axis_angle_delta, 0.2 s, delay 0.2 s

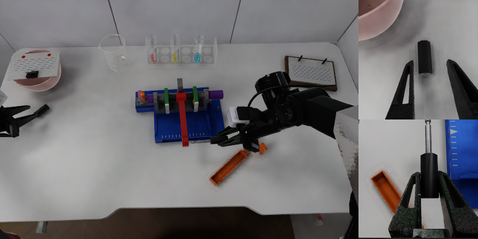R 319 -97 92, -6 76 -65, 100 9 1, 17. L 434 459 40, 64 -59 -49, -67 -74 1, 34. Camera 68 17 696, 46 -1 -89, -1 -100 0

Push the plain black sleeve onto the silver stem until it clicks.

right position: 0.1 0.0 0.2; rotation: 0.04 -0.32 -0.95 0.5; gripper: 0.3
left position: -0.1 0.3 -0.1; rotation: -0.50 0.53 0.69 0.5; gripper: 3.4
